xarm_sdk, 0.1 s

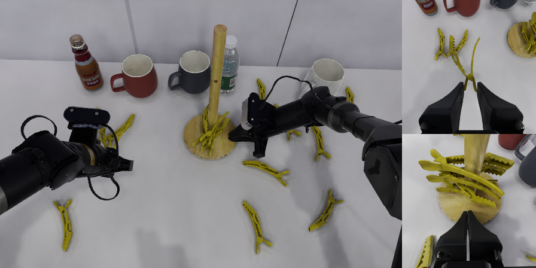R 416 -82 23, 7 72 -69, 100 -7 3, 0. L 300 192 102, 46 -7 -89, -12 -99 2, 23. Camera 1 4 695, 53 0 -85, 2 -100 2
right.set_servo_cartesian([415.9, -81.6, 23.0, 177.5, -46.1, 87.8])
right.set_gripper_position(0)
left.set_servo_cartesian([300.1, 191.9, 102.3, 178.9, -27.4, -6.4])
left.set_gripper_position(195)

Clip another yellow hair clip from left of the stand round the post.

right.set_servo_cartesian([411.3, -86.5, 7.2, 179.0, -44.5, 86.8])
left.set_servo_cartesian([301.8, 113.6, 111.1, 179.7, -27.9, -12.1])
left.set_gripper_position(0)
